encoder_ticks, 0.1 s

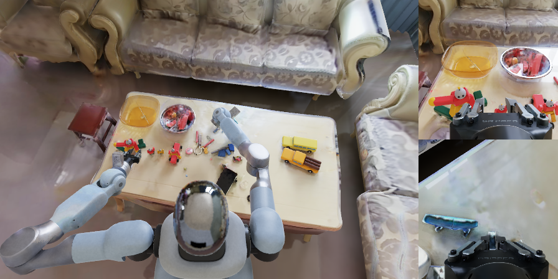R joints 12 86 -57 27 139 -2 70, 727 -204 15, 28 -38 -88, -81 -59 0, 12. L joints -15 8 65 -129 -96 15 -28, 471 347 218, 79 -7 -61, -9 -100 0, 38. Camera -114 -12 1373, 49 -1 -87, 0 -100 1
2181,3031,1403,2355,3629,2028,2847,12,1872,2136,2788,576,958,2224,1725,38

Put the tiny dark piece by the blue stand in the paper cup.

2199,3005,1406,2410,3633,2034,2880,0,1872,2136,2788,576,958,2224,1725,39
